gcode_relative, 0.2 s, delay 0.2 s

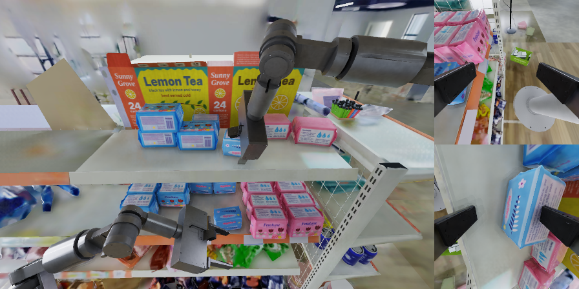R 534 -78 406, 47 8 -88, 88 0 47, 94. L 345 -28 143, 3 -79 -61, -100 -2 -2, 93. Base. Head 0 33. Camera 55 0 733, 84 0 -55, 0 -100 0

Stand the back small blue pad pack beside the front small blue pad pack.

T1 G91 G1 X8.0 Y-9.8 Z12.1 A5.8 B3.9 C1.9 S94.0
T2 G91 G1 X-0.6 Y-8.7 Z50.7 A-0.3 B-0.3 C-0.4 S93.2
